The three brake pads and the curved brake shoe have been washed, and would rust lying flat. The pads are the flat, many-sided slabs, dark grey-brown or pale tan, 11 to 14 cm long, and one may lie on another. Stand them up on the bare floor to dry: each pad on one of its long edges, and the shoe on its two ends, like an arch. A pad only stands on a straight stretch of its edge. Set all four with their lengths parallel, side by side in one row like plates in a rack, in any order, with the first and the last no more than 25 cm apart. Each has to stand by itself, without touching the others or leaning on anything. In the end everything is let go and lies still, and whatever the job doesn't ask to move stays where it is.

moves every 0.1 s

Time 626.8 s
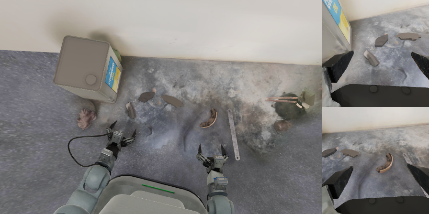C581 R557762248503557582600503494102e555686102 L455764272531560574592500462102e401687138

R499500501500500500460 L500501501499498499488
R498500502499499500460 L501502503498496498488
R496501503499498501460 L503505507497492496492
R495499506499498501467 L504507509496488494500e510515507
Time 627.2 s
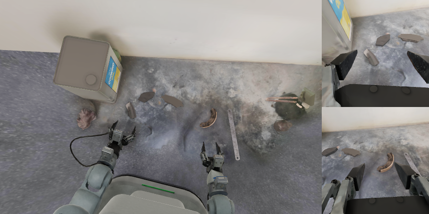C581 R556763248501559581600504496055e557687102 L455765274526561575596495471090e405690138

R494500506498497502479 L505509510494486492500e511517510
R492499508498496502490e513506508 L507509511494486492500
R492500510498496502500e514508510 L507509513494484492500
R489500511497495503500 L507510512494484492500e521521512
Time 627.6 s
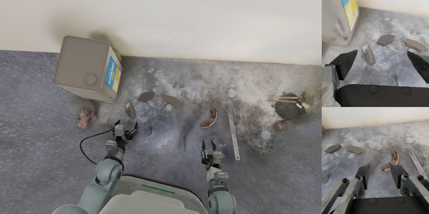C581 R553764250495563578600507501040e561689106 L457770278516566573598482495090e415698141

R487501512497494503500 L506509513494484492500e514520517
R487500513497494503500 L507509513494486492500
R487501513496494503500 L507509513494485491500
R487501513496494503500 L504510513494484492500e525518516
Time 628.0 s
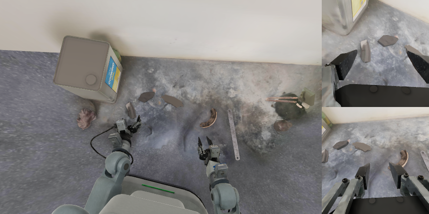C581 R548765254485567573599512509040e566695112 L459774282508572569594471520090e426706146

R487501514496494503500 L504510513494484492500e519518520
R487502513496494503500e524511523 L506509514494485492500
R487502514497494503500e528509524 L506509513494484492500
R487503513496493502500 L504508514494484492500e504516529
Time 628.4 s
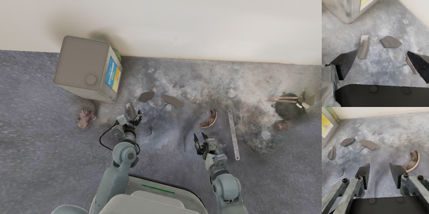C581 R542766259476571567597517516040e574699120 L460779286501578563582463545090e433712155

R487503512496493503500 L506509514494485492500e500516531
R487501513496494503500 L505509515495485493500
R488503513496494503500e545498535 L506509514494485493500
R488502513496493503500 L506510513493484492500e503512532
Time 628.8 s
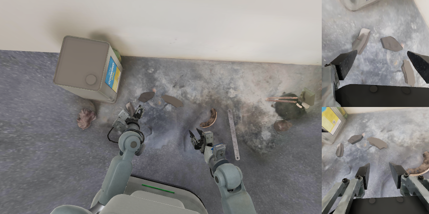C581 R536767263466573559594525523040e586700132 L463783290497584554564460566090e436718166

R489504512496493502500 L504509515494484492500e501511533
R487503513496494502500e538492542 L504509514494485493500
R488503512496494502500e536490544 L504510513494485493500
R489503513496493502500 L505510513494484492500e503507531
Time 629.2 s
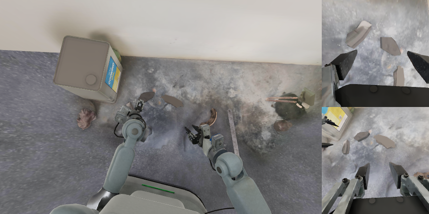C581 R531768267458575551590530530040e601697148 L465787295495589545542461582090e439721179

R488504513496493502500 L503510513494484492500e500506532
R488503513496493502500e521490542 L503509514494485493500
R489503512496493503500e520488542 L503510513493484493500
R491503514496494502500 L504510513493483492500e503502530
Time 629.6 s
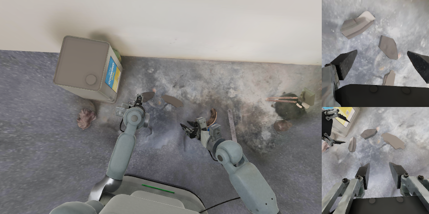C581 R526769272450576542586537536040e608694164 L468791299497594535516466593090e442723190

R489504513495494502500 L503510514494484492500e500501530
R488503513496494503500 L502510514494485493500
R489504513496494502500 L503511512493484493500
R489504511496494502500e507487540 L504511512493483492500e501499527
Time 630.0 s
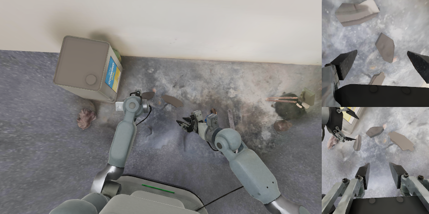C581 R520771276443576532581544540040e611691178 L470795304501597525490475596090e445723201

R490503512496494502500 L503511512493484492500e496498527
R492503511496494502500 L500510513494485493500
R493503509497496502500 L503509511494485493500
R496503507498497501500 L503509509494487494500e496497521
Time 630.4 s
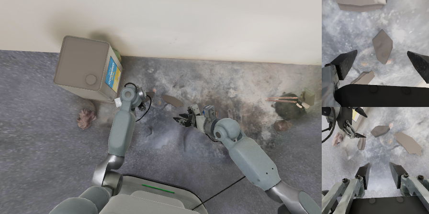C581 R517771280439575524576548544040e611688190 L472799308507598517466486593090e446722210

R496502504e503489519 L503507508495490495500e488497519
R497501504499498500500e504487518 L497506508497492497500
R499501504 L502505506497493497500
R498500504499499501500 L501505505497492497500e495497511
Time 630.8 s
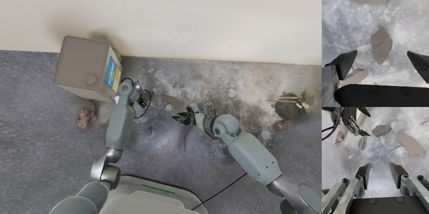C581 R515772281437575521575550545040e612685196 L473801311512598513454494589090e444721216

R497500502e503489514 L502503505498494497500e491498510
R499501503499499500500e504485517 L497504504498496499500
R501502503 L501503503498496498500
R500500503 L500502503499497498500
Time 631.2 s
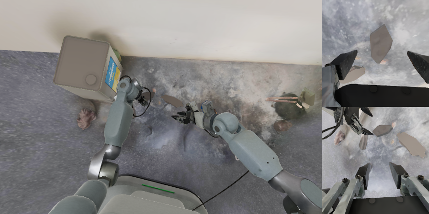C581 R515772282437575520574550545040e613681200 L473802312514598511449497586090e443720219

Re501496505
Re501496504
hold
hold
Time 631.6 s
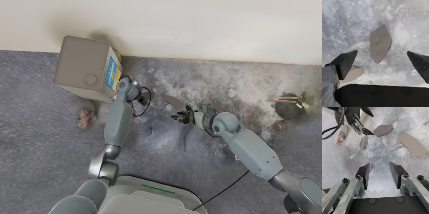C581 R514772282437575520574551545040e613681201 L473802312514598511448498586090e443720219

hold
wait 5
L501506500
L502513500
L503524500
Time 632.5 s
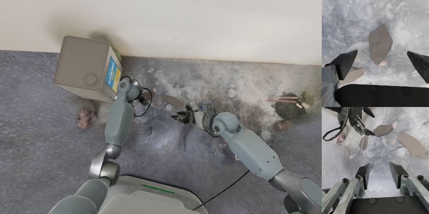C581 R514772282437575520574550545040e613681201 L474806313514598512448497586090e444720220

L504531500
L502520498e497498507
L501513497e493499506
L498511502
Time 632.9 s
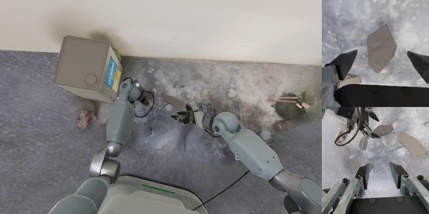C581 R514772282437575520574550545040e613681201 L475814314515598512448498585090e444719222

L500508499499500501460
L500503499499500501460
L500500500500500500460
L500500499500500500460
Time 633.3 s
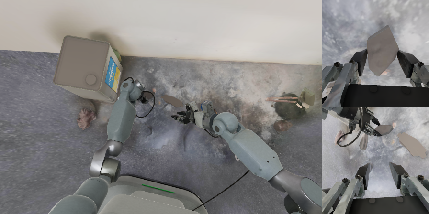C581 R514772282437575520574550545040e613681201 L475815313514598511448498585053e445719223

L500500499500500500460
L500500499500500500460
L500500499500500500460
L500490499
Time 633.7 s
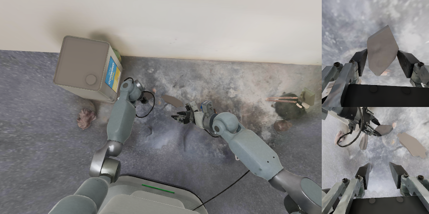C581 R514772282437575520574550545040e613681201 L475815313514598511448498585053e444719222

L500479500
L500472505
L499470506
L500482504e490500501
